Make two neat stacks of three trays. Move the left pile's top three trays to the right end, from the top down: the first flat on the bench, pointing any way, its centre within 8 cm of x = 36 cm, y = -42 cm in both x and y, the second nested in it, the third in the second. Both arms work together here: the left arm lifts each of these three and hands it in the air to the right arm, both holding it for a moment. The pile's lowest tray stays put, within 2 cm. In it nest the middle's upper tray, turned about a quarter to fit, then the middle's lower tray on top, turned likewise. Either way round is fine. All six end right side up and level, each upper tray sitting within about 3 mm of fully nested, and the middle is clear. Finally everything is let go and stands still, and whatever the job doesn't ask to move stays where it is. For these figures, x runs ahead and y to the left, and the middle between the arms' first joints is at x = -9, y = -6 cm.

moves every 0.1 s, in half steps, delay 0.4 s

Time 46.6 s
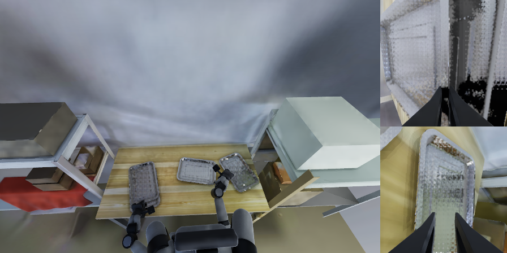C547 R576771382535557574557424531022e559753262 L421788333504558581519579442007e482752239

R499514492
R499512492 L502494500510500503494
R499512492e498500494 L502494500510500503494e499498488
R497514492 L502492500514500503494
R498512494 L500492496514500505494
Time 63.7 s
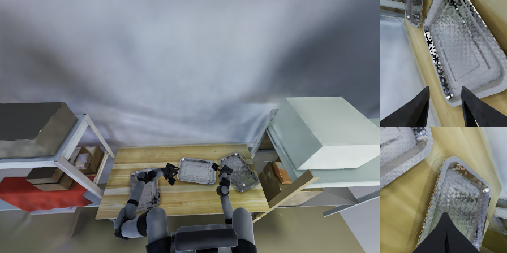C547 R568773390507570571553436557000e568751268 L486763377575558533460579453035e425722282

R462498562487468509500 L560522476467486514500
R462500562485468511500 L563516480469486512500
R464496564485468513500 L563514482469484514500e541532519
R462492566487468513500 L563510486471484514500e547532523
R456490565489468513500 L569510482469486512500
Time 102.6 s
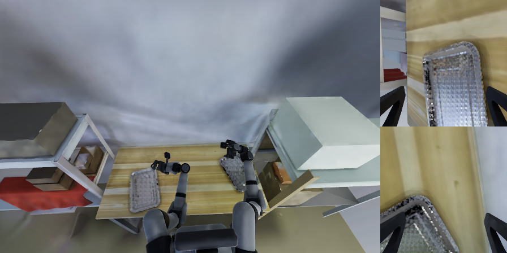C547 R571754416455582535514468594090e590722306 L441761383428564529568573506089e483740296

done
